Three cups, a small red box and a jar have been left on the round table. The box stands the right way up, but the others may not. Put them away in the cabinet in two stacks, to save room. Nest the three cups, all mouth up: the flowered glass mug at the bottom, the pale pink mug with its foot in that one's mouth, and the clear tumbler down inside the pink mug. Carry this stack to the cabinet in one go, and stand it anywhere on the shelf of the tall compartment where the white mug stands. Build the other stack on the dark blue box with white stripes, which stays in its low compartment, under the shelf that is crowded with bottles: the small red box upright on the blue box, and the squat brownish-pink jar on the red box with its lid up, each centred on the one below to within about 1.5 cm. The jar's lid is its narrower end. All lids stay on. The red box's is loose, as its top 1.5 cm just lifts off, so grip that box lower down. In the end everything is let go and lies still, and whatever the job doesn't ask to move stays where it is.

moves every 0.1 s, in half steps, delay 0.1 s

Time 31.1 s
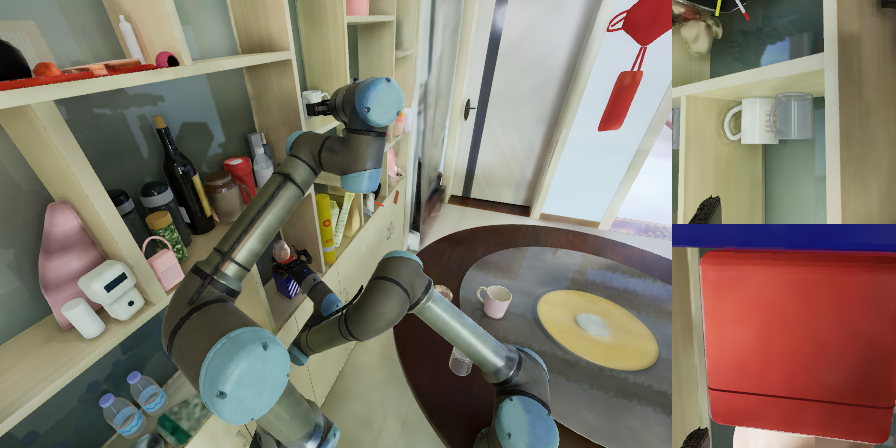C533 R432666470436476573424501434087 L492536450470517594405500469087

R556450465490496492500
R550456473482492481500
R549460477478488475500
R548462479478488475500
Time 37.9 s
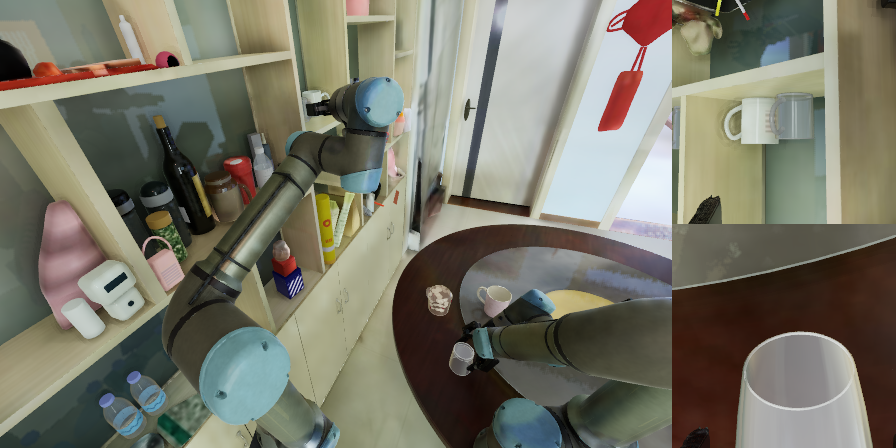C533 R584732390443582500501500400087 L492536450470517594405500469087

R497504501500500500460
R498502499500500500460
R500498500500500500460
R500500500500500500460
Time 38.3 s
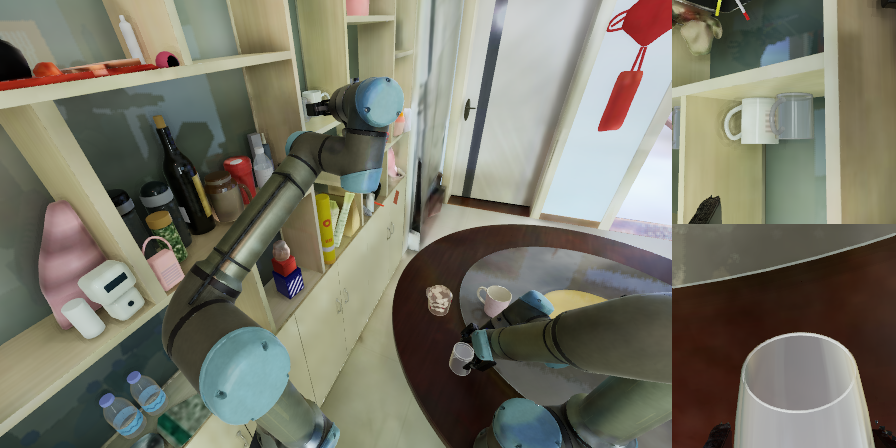C533 R583732390443582500501500400064 L492536450470517594405500469087

R500500500500500500460
R500500500500500500460
R500490500500500500460
R500482500
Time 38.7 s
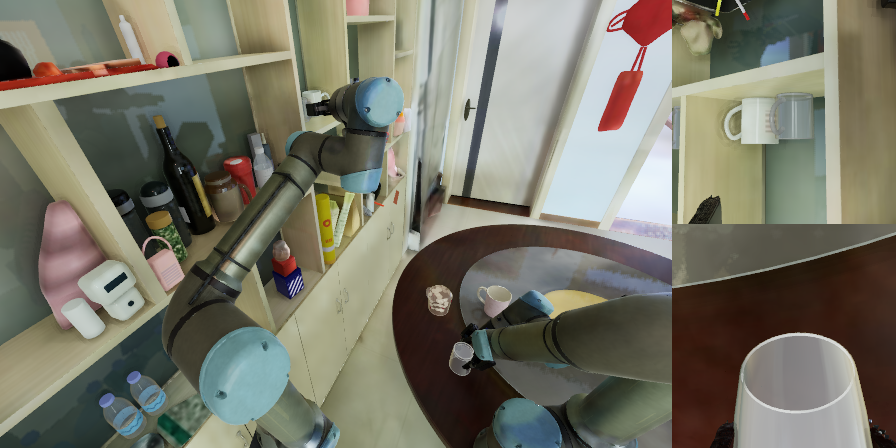C533 R583732390443582499501500400064 L492536450470517594405500469087

R499464502
R499456502
R511444505499500491490
R522442505500502480490
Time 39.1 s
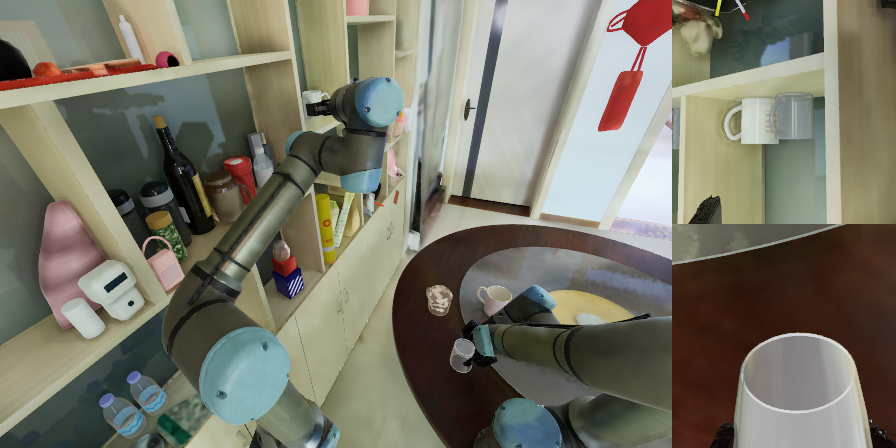C533 R584725389444583499501499400064 L492536450470517594405500469087

R536428508499502467490
R540418508498504462490
R544408510497504460490
R543408507497504460490
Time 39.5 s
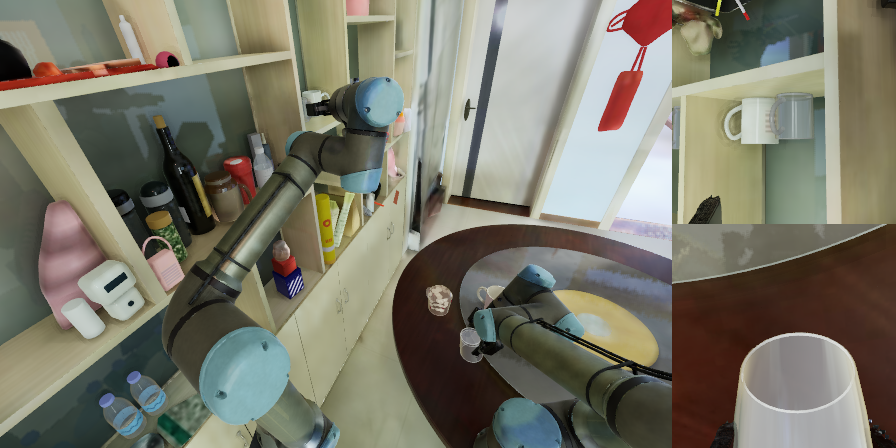C533 R591711391464593499498498400064 L492536450470517594405500469087

R542408509497502460490
R544408510497502460490
R544408508498504458490
R544406508498504458490
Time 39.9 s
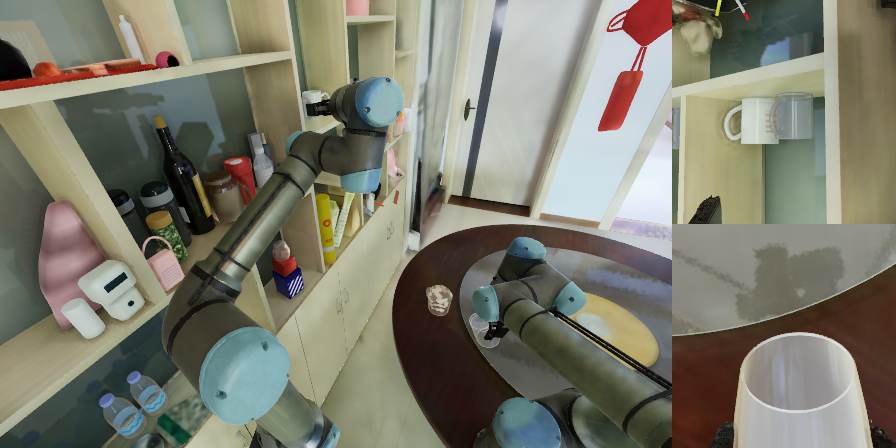C533 R599694392489599497495496400064 L492536450470517594405500469087

R536422507499502467490
R528440505497502475490
R514472504499502487490
R506488502500500494490
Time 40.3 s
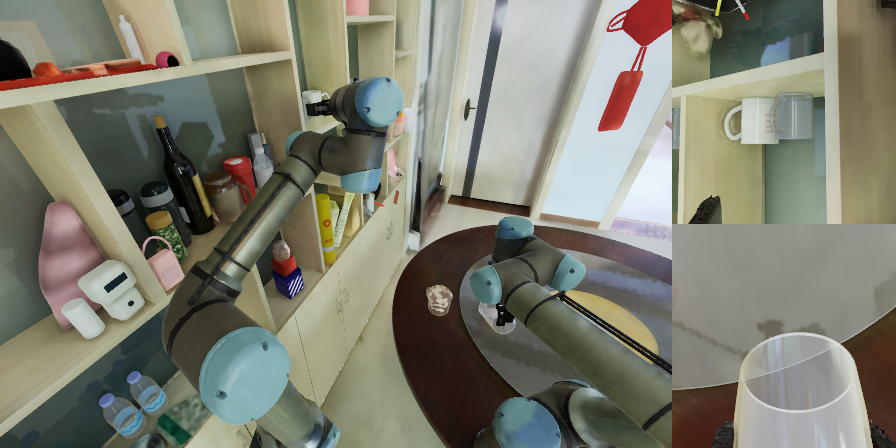C533 R604683393507600496493496400064 L492536450470517594405500469087

hold
hold
hold
hold
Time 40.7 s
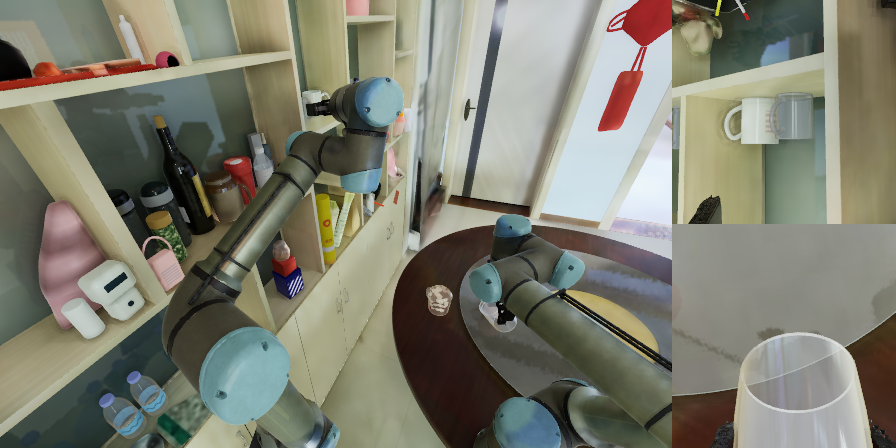C533 R604683393507600496493496400064 L492536450470517594405500469087

R505514504498502495490
R521554511489508480490
R542606518481516457490
R566644519477518436490
R581654514480514422490
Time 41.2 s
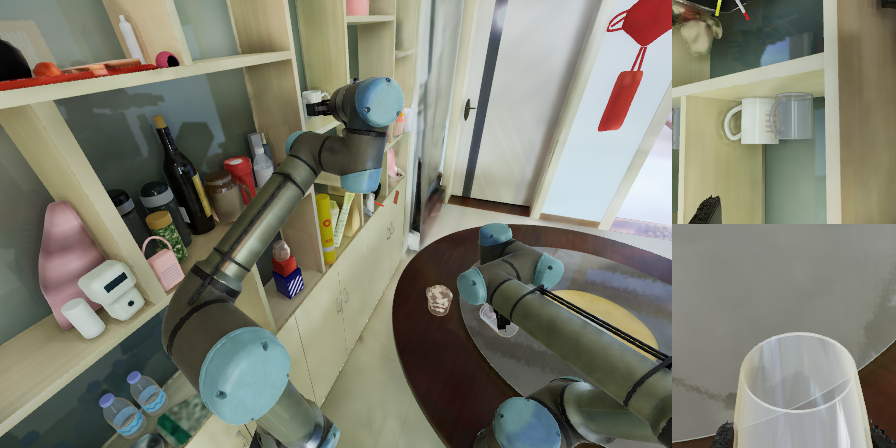C533 R611699395529595485484490402064 L492536450470517594405500469087

R590644507488506415490
R589622505496498416490
R581592504501490425490
R563560505503488441490
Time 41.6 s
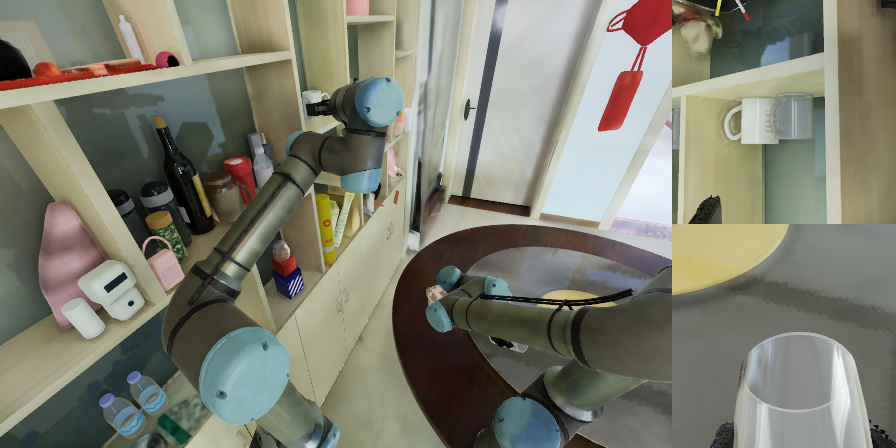C533 R627722397572566481479495402064 L492536450470517594405500469087

R540532504503490462490
R516514502502494484490
R504504500
hold
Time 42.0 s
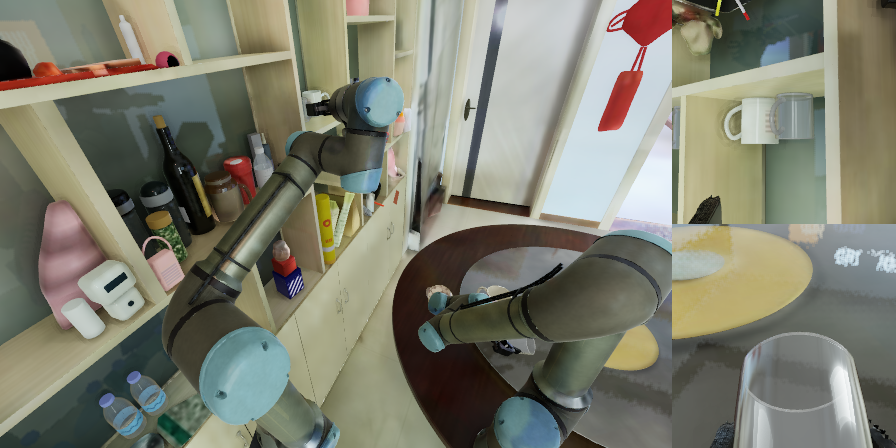C533 R632726397583554486483500401064 L492536450470517594405500469087

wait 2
R500502500
R500504500
R500506500
R500506500
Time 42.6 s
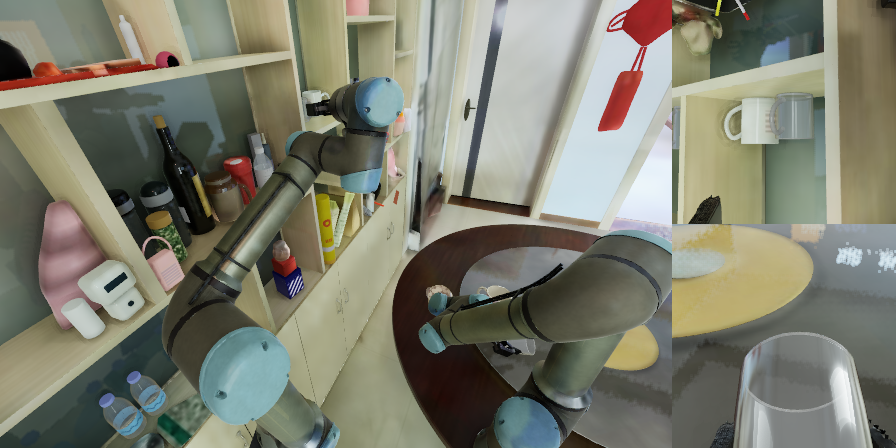C533 R632727397583554486483500401064 L492536450470517594405500469087

R500506500
R500504500
R500504500
hold
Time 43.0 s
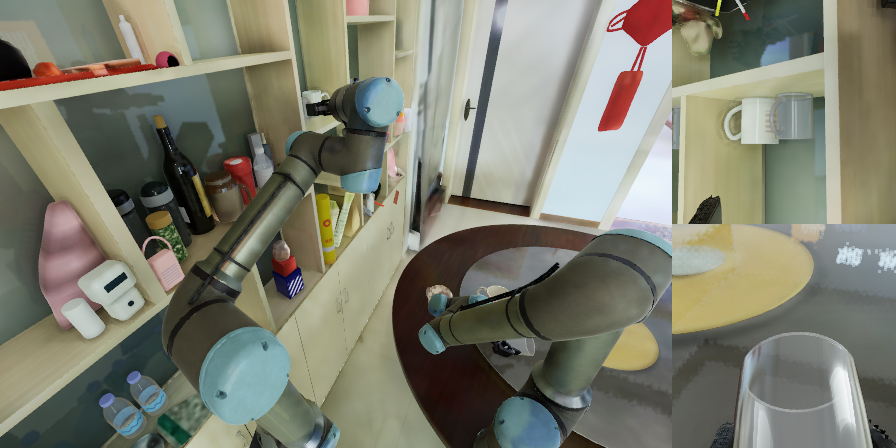C533 R632728397583554486483500401064 L492536450470517594405500469087

R500504500
R500504500
R500506500
R500504500
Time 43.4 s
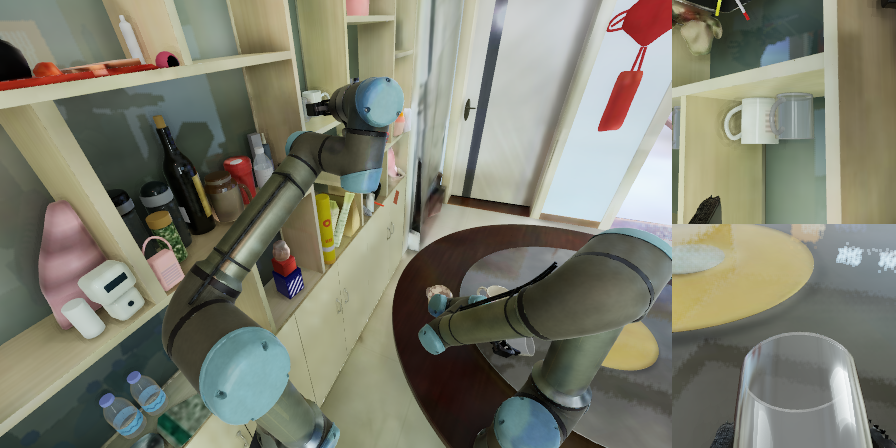C533 R632728397583554486483500401064 L492536450470517594405500469087

R500504500
R500504500
R500504500
R500504500
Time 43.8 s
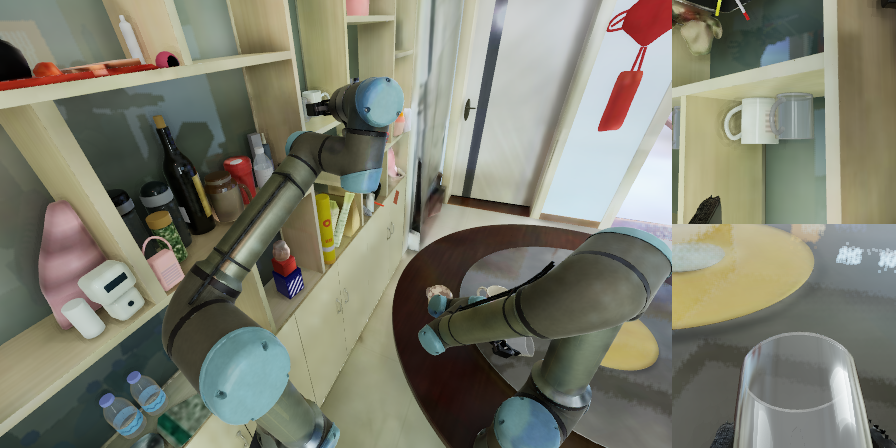C533 R632729397583554486483500401064 L492536450470517594405500469087

R500504500
R500506500
R500500500
hold
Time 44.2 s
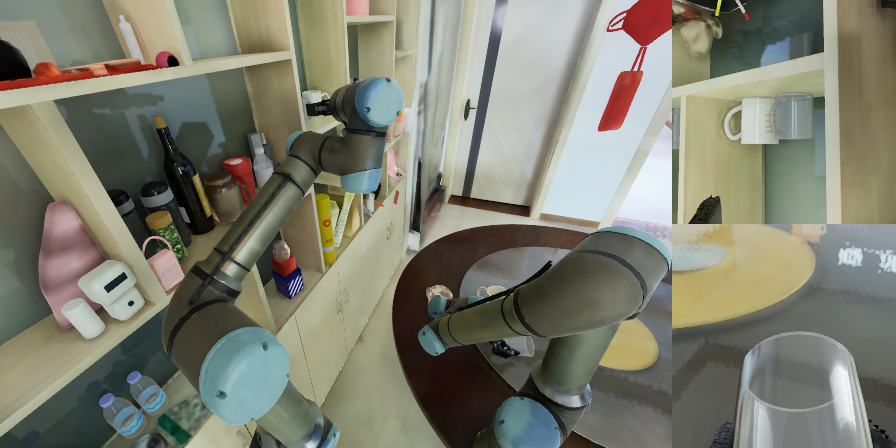C533 R632729397583554486484500401064 L492536450470517594405500469087

hold
hold
hold
R499502502500500500524
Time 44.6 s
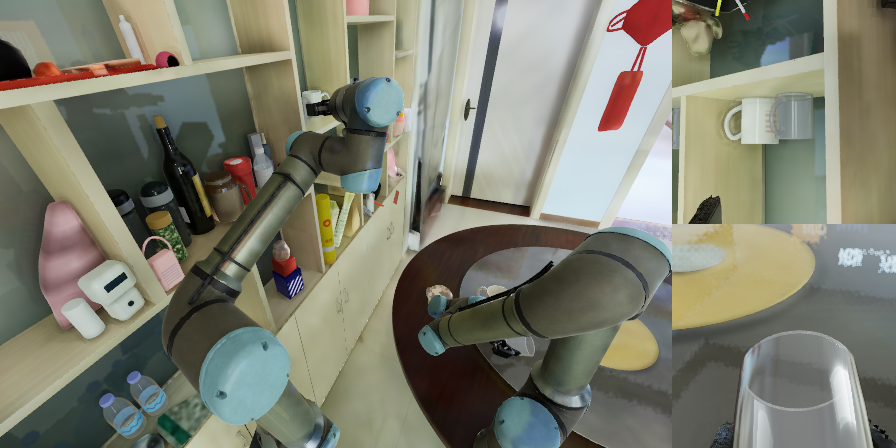C533 R632729397583554486484500401064 L492536450470517594405500469087

R499502502500500500524
R499502502500500500524
R500500500500500500517
R486490503
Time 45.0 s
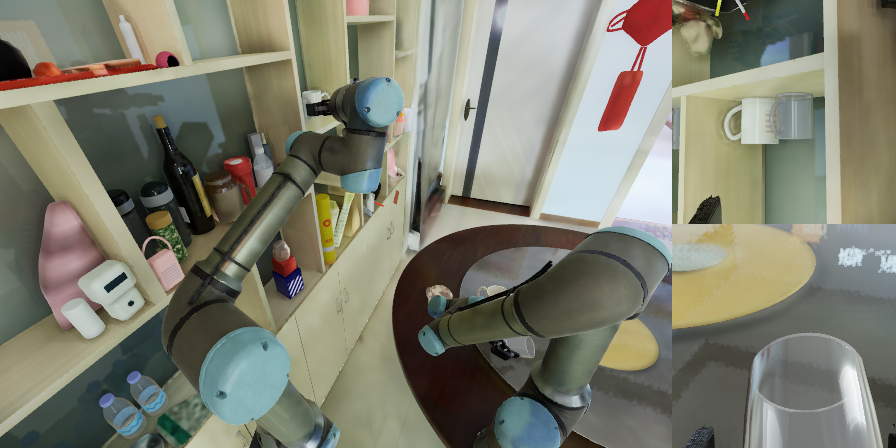C533 R632729397583554486484500401087 L492536450470517594405500469087

R470480505499502502500
R467448506
R474420504
R490404502508512506500
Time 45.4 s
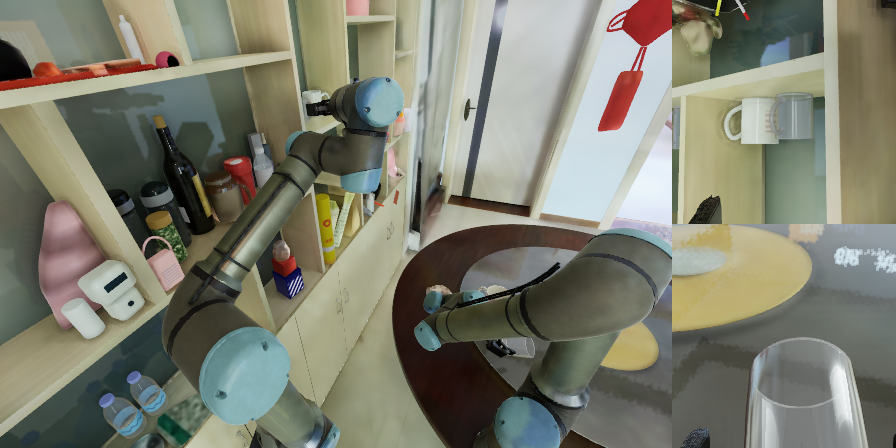C533 R628721398583554485483499401087 L492536450470517594405500469087

R499406502515524511500
R508416501520534515500
R508422501519534517500
R506426500519534517500
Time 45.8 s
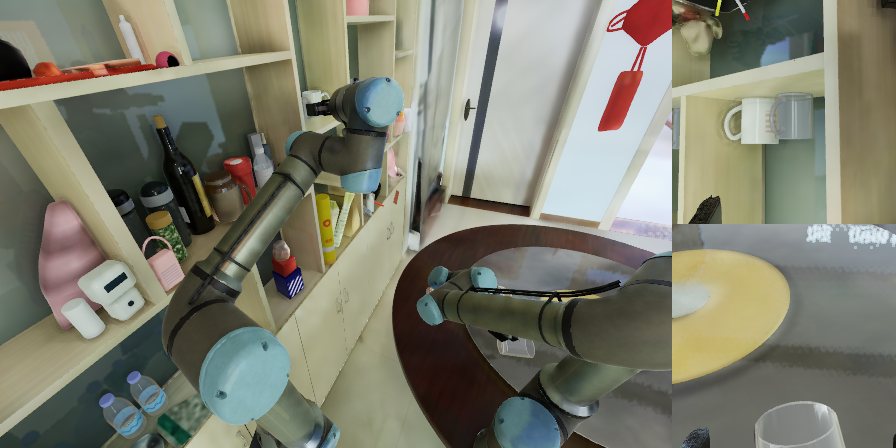C533 R628707398576561479469507405087 L492536450470517594405500469087

R506426500519534517500
R506426500520534515500
R508426501520534515500
R508424501520534515500
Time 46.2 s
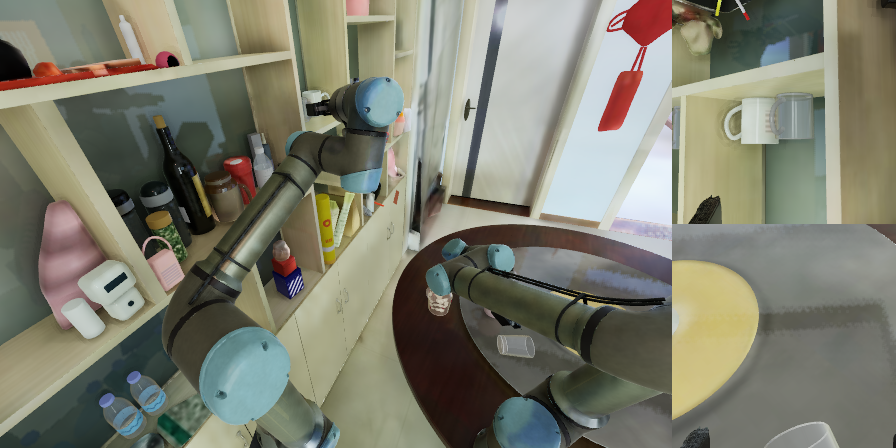C533 R629691399563572471446514417087 L492536450470517594405500469087

R508424501519534517500
R504452500512522512500
R500480500505510504500
R498500499
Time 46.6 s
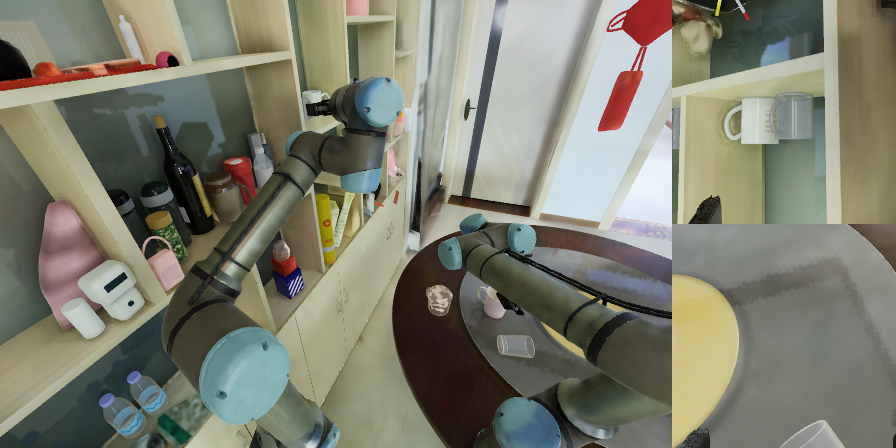C533 R630682399553579469433517428087 L492536450470517594405500469087

hold
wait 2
R501504498501504503500
R504516491503516503500
R503534482508538508500
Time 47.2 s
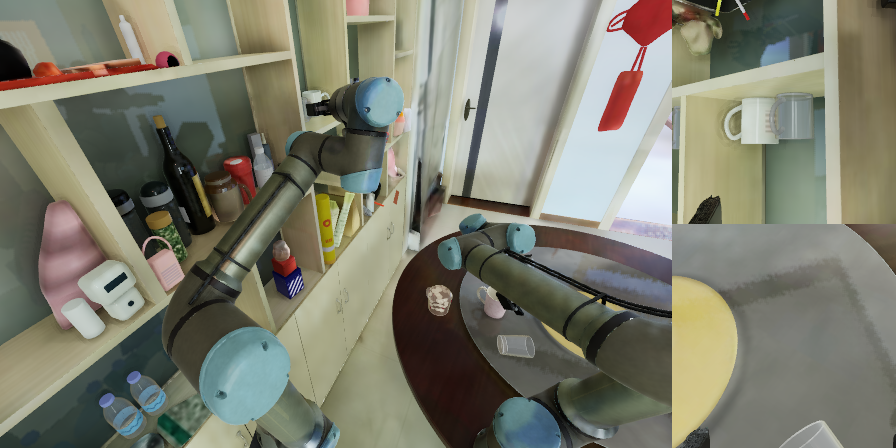C533 R630682399552579468432516429087 L492536450470517594405500469087

R505552472509558510500
R503564467510576513500
R504574465509590515500
R501578468509604515500
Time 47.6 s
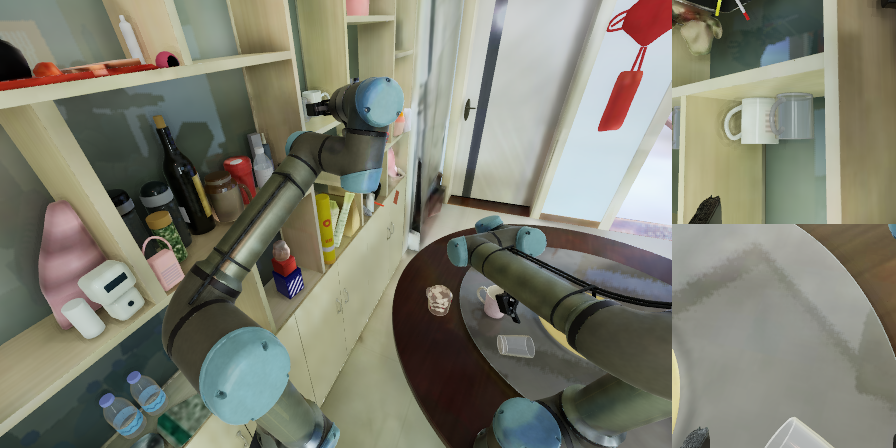C533 R631692394532584457409514461087 L492536450470517594405500469087

R502580475509614515500
R502578484506620516500
R508576492504624517500
R513568501499626517500
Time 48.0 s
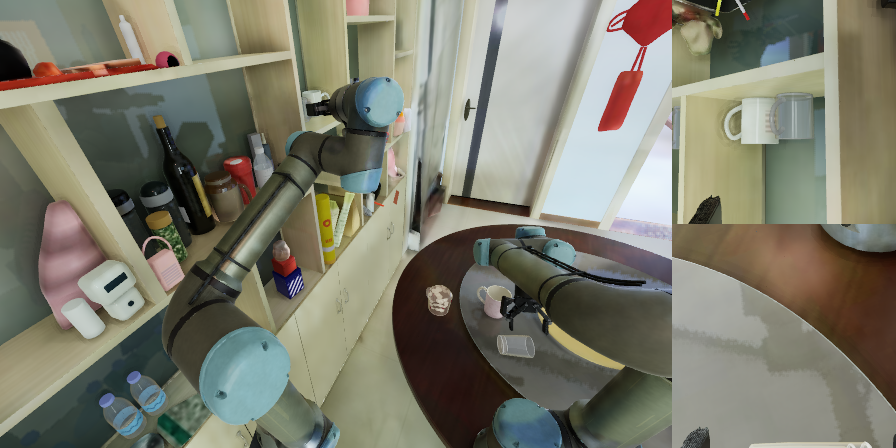C533 R632708390483588456409504542087 L492536450470517594405500469087

R522560509497624518500
R531550513493618521500
R539542516495608522500
R544532514493598523500
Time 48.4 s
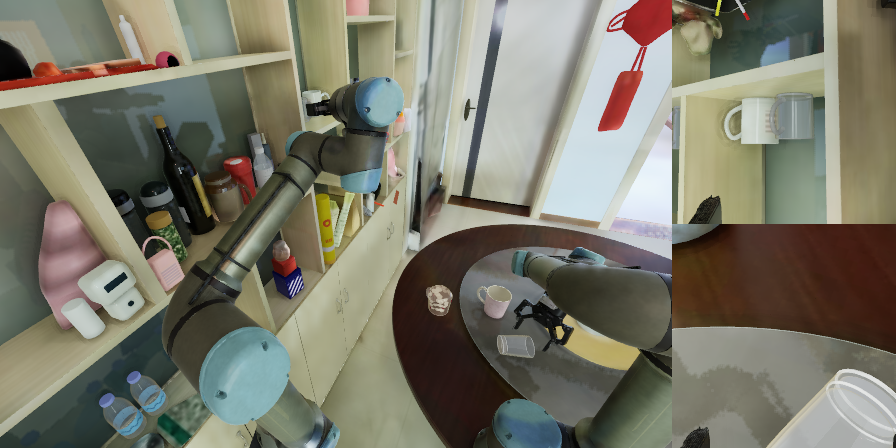C533 R637717392446582481464498593087 L492536450470517594405500469087

R545524512495584522500
R544518508494570519500
R534512506496550514500
R523508503498532510500
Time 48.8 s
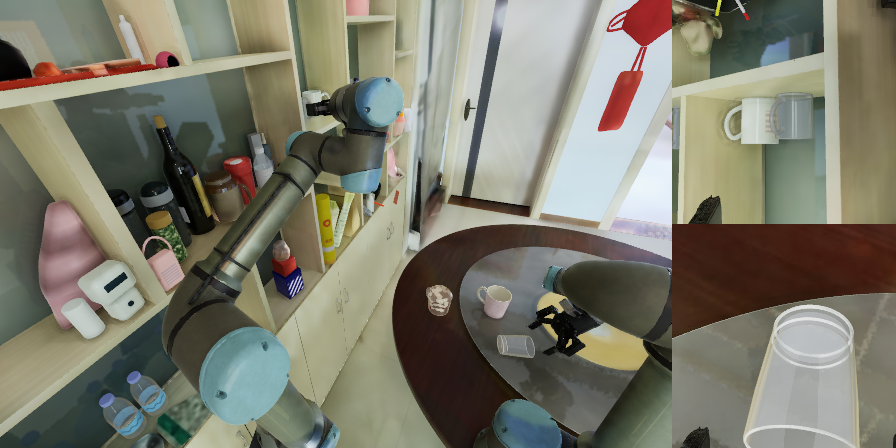C533 R645721394434575507511500599087 L492536450470517594405500469087

R508504501500514506500
hold
hold
hold
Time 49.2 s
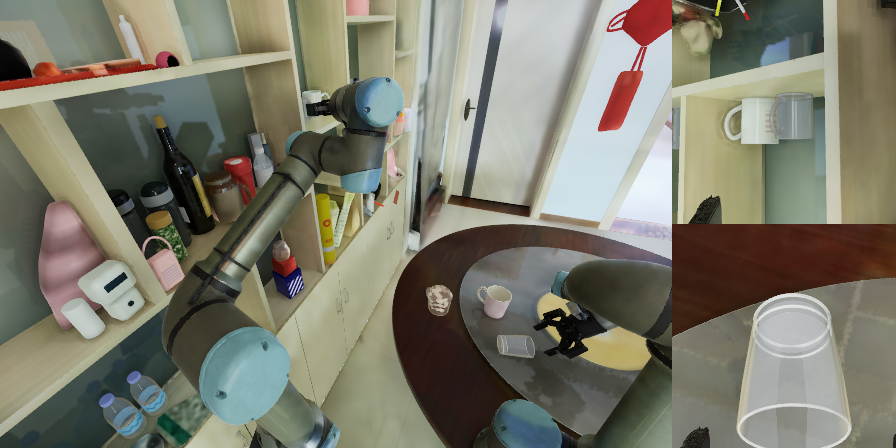C533 R646721394433573511517500599087 L492536450470517594405500469087

hold
R494504498501500498500
R488510497
R481518499
R480522502
R477524503
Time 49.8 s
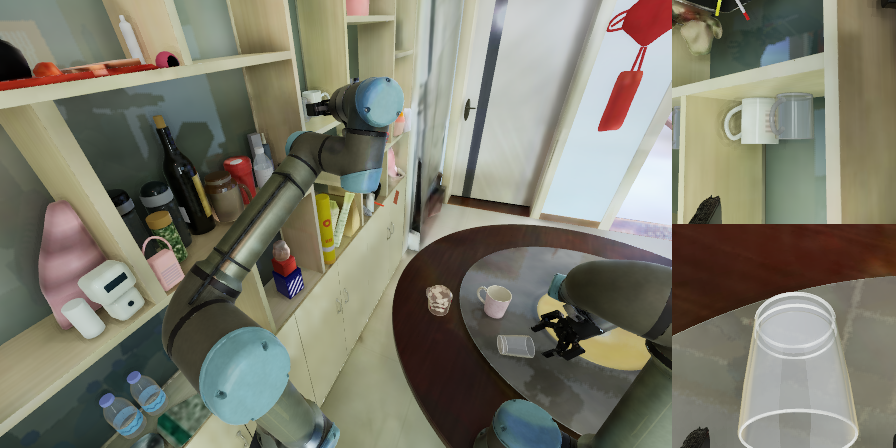C533 R644724394433574511517500599087 L492536450470517594405500469087

R477522503
R481520503
R484518502
R487516501
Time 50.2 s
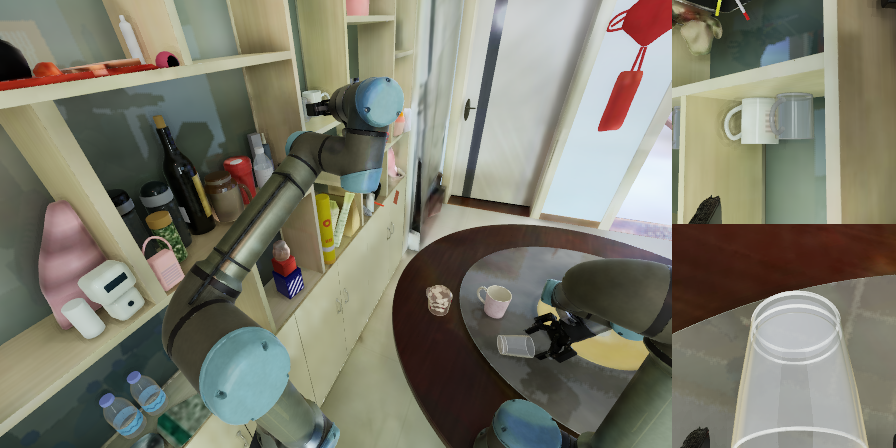C533 R640728395433574511517500599087 L492536450470517594405500469087

R487512501
R491510501
R491508501
R496504500498500499460
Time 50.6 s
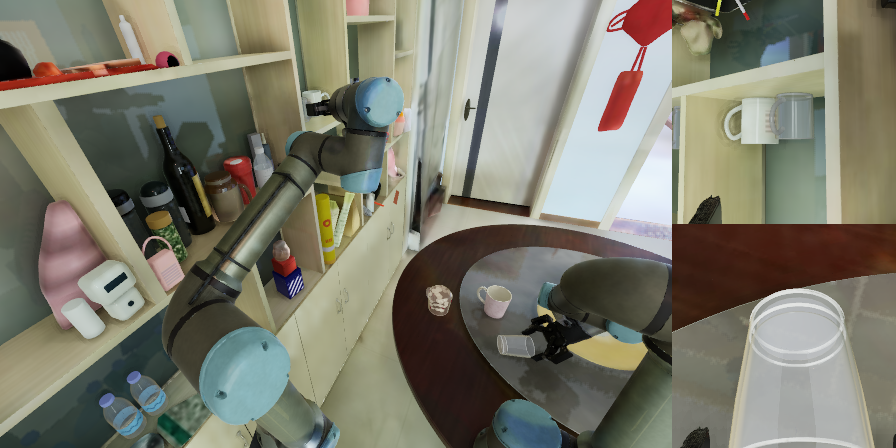C533 R639729395433574511517500599087 L492536450470517594405500469087

R496502500498500499460
R500500500500500500460
R500498500501500498460
R500498500501500498460
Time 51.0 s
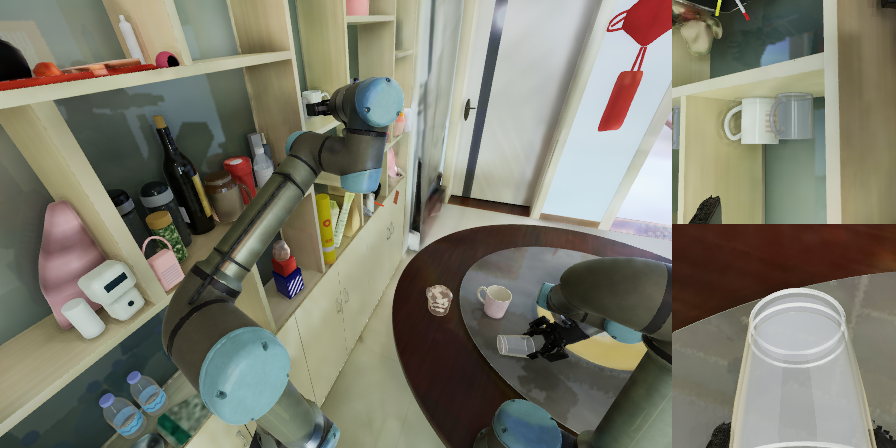C533 R638730395434574511517500599067 L492536450470517594405500469087

R500500500500500500460
R498492499500500500460
R498484499
R500464500
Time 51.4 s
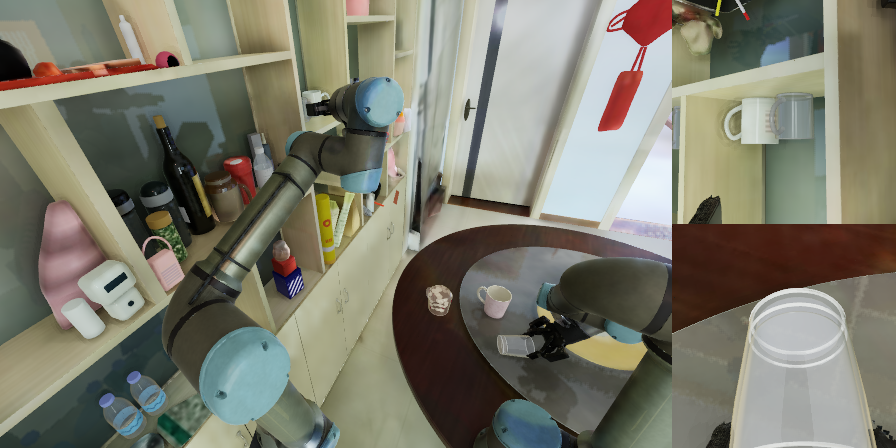C533 R638728395434574511517500599067 L492536450470517594405500469087

R500454500
R501456507505494493490
R501468513510488487490
R500472522516480478490
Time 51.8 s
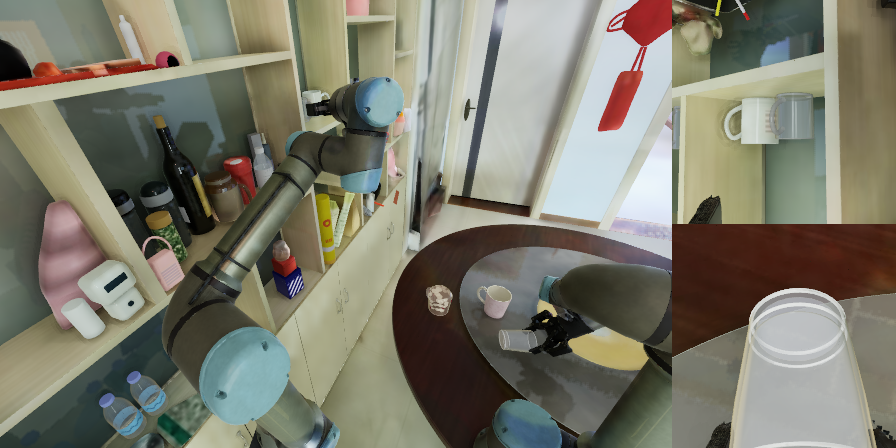C533 R638721396436576511514498599067 L492536450470517594405500469087

R498466525520476474490
R496464524521474472490
R498464525519476471490
R498464525519476471490
